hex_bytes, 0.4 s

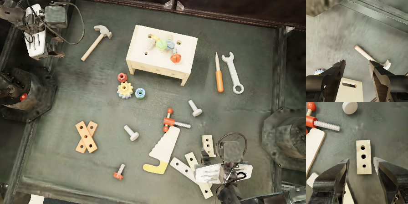R 182 636 -14, -6 79 61, 100 3 6, 42. L -299 579 312, 30 95 6, -18 0 98, 42. Camera 695, 0 98 22, 100 0 0

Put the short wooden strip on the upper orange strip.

7AF8138647E97F57F83998008008008008008003D1
